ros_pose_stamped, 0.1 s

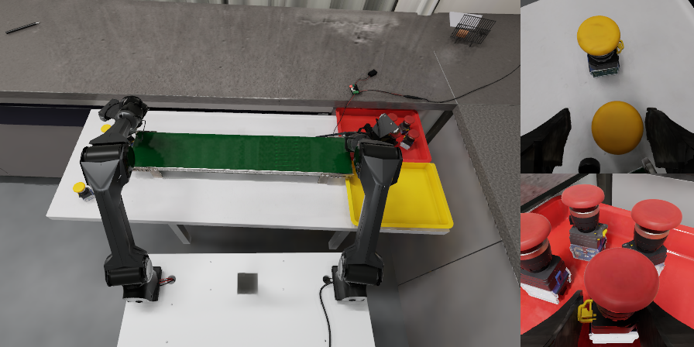R 486 -518 30, 38 -81 -46, -90 -44 3, 39. L 490 439 77, 24 54 -80, 90 -44 -3, 55. Camera -153 -37 896, 50 0 -87, -1 -100 0
right_pose: {position: {x: 0.4856, y: -0.5176, z: 0.0296}, orientation: {x: 0.726, y: -0.447, z: 0.436, w: 0.287}}
right_gripper: {position: 0.0392}
left_pose: {position: {x: 0.4897, y: 0.4389, z: 0.0772}, orientation: {x: -0.809, y: -0.497, z: -0.258, w: 0.176}}
left_gripper: {position: 0.0552}

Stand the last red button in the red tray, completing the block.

right_pose: {position: {x: 0.4856, y: -0.5176, z: 0.0297}, orientation: {x: 0.727, y: -0.447, z: 0.436, w: 0.286}}
right_gripper: {position: 0.0120}
left_pose: {position: {x: 0.4951, y: 0.4356, z: 0.0784}, orientation: {x: -0.809, y: -0.498, z: -0.258, w: 0.178}}
left_gripper: {position: 0.0557}
